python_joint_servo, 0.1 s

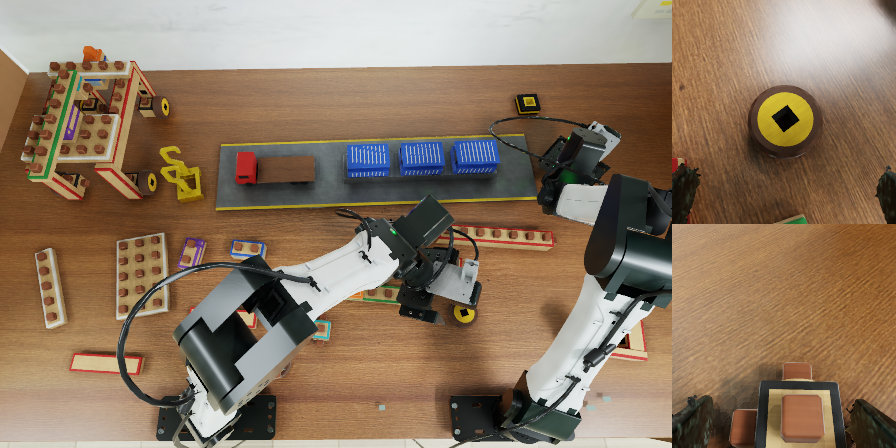R joints -18 132 69 31 21 13, 512 -477 19, 64 -58 -50, -67 -74 0, 65. L joints -51 115 73 -27 38 55, 195 -151 66, -29 -62 -73, -92 40 2, 85. Camera 60 36 785, 36 1 -93, 0 -100 -1
right.servo_j([-0.321, 2.302, 1.205, 0.534, 0.358, 0.232])
right.gripper.move(0.065)
left.servo_j([-0.892, 2.003, 1.282, -0.465, 0.668, 0.960])
left.gripper.move(0.085)

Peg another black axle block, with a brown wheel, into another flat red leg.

right.gripper.move(0.060)
left.gripper.move(0.086)
